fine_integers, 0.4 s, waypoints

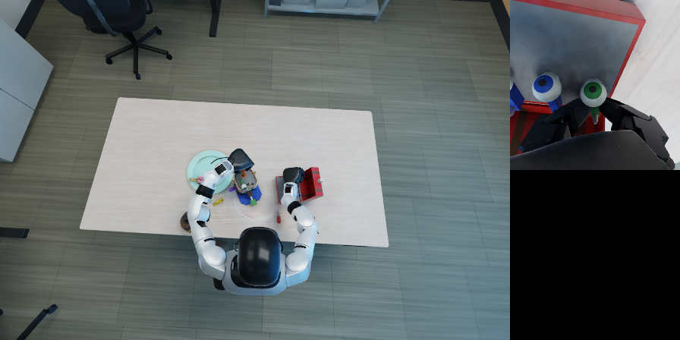R 409 -175 51, 18 -46 -87, 94 34 1, 8, tips -8 75 127, -7 89 126, -47 41 57. L 380 82 196, 1 -1 -100, 50 -87 1, 18, tips 2 71 122, 2 96 127, 45 46 56. Camera 65 16 1132, 32 1 -95, 8 -100 1
40863,-17479,5106,15466,21986,-3923,764,-795,7532,12733,-709,8866,12580,-4731,4070,5723,37994,8211,19579,30232,8127,94,1764,212,7080,12179,151,9630,12728,4496,4606,5633

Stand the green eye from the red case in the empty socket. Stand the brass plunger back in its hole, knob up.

40867,-17470,5105,15458,21988,-3925,0,-796,7526,12736,-715,8885,12588,-4731,4070,5722,38041,8367,18539,30302,8176,39,0,210,7095,12172,151,9628,12727,4496,4606,5624
